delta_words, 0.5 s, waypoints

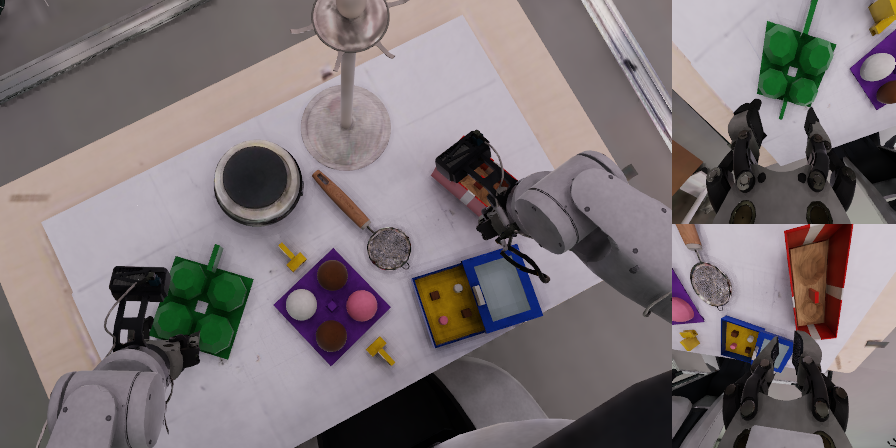R 227 925 180, -13 98 13, 78 2 62, 19. L -228 920 4, 1 95 30, 100 -1 -1, 56. Camera 1024, 0 98 18, 100 0 0

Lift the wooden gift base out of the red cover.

R right 9 up 13 away 59 tipaway 2 ccw 10 close 1 L right 0 open 1
